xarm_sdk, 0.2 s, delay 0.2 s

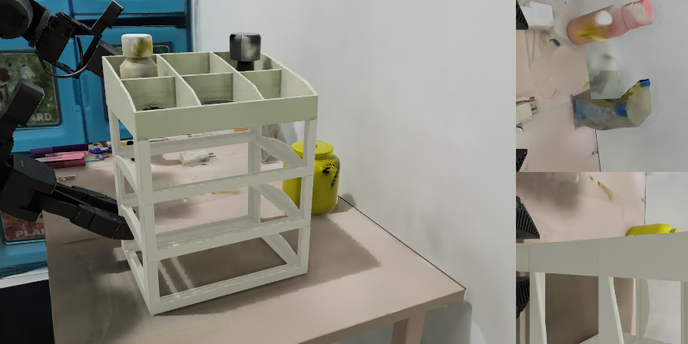R 238 -136 47, 84 6 -54, 8 -100 0, 38. L 380 244 136, 81 -9 -57, -14 -99 -3, 108. Camera 177 -774 374, 36 86 -37, 93 -37 2
right.set_servo_cartesian([238.0, -136.3, 46.6, 180.0, -57.6, 4.4])
right.set_gripper_position(301)
left.set_servo_cartesian([379.9, 243.8, 136.1, -176.8, -55.1, -10.5])
left.set_gripper_position(850)

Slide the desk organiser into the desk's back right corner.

right.set_servo_cartesian([226.1, -138.0, 50.4, 180.2, -57.2, 4.1])
right.set_gripper_position(376)
